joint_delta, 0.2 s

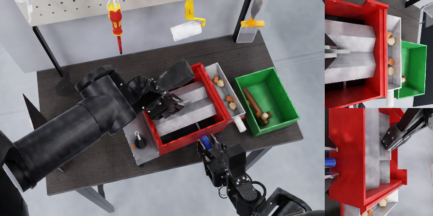R joints 21 -24 30 -98 -19 1 -23, 369 -141 79, 90 13 -42, 15 -99 0, 35. L joints -60 15 -90 -71 42 34 -26, 475 -81 136, 9 -57 -82, -99 -15 0, 6. Camera 142 44 953, 38 -10 -92, -25 -97 0

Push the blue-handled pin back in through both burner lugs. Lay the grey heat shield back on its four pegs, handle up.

R541477497456502495486501 L502499498503499498500494
